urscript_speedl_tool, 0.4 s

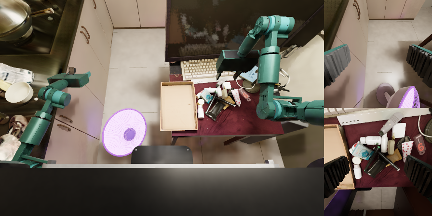R 322 662 436, 0 100 0, 100 0 0, 80. L -453 729 500, 1 65 76, 100 -1 -1, 80. Base. Camera 860, 0 93 37, 100 0 0

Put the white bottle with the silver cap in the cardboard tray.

speedl(in_tool([-0.001, 0.000, 0.011, 0.00, 0.00, 0.00]), a=5) # right
rq_move(0) # right
speedl(in_tool([-0.007, -0.002, 0.006, 0.00, 0.00, 0.00]), a=5) # left
rq_move(0) # left
set_base([0.000, 0.000, 0.000])
